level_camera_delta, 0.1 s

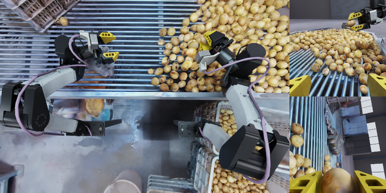R 209 544 299, -59 16 79, 7 -97 25, 36. L -159 552 285, 98 1 21, 21 -1 -98, 67. Camera 1265, -6 99 12, 100 6 0

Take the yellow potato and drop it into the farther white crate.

R577511482487533497464 L500497494499502500501
